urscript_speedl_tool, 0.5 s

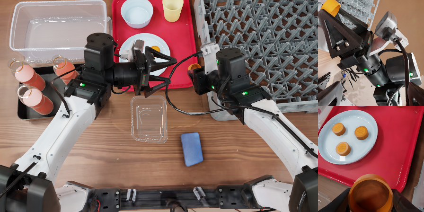R 113 741 345, -42 68 60, 89 19 41, 39. L 25 621 289, 96 23 17, 16 -93 34, 69. Camera 890, 0 95 30, 100 0 0

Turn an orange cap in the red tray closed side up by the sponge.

speedl(in_tool([0.027, -0.061, -0.147, 0.62, 0.80, 0.07]), a=5) # right
rq_move(164) # right
speedl(in_tool([0.009, 0.018, 0.009, -0.06, -0.01, -0.11]), a=5) # left
rq_move(75) # left
